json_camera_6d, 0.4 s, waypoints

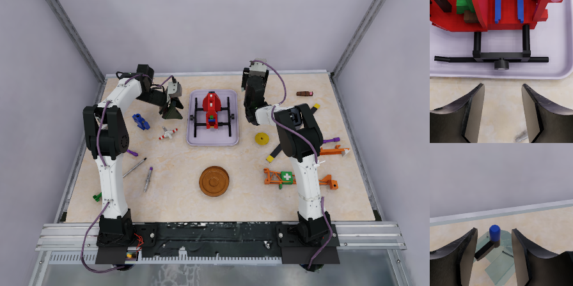R 170 -292 995, 17 -86 48, 98 14 -11, 45. L -141 -131 965, 85 23 47, 2 89 -46, 48. Camera 855, -2 -49 -87
{"right": {"position": [0.170, -0.292, 0.995], "rotation": [-0.025, -0.489, -0.872, 0.985, 0.138, -0.106], "gripper": 0.045}, "left": {"position": [-0.141, -0.131, 0.965], "rotation": [0.522, -0.403, -0.752, 0.016, 0.886, -0.464], "gripper": 0.048}}

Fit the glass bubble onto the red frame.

{"right": {"position": [0.172, -0.293, 0.995], "rotation": [-0.027, -0.486, -0.873, 0.983, 0.145, -0.111], "gripper": 0.044}, "left": {"position": [-0.141, -0.132, 0.965], "rotation": [0.525, -0.407, -0.747, 0.021, 0.884, -0.467], "gripper": 0.048}}
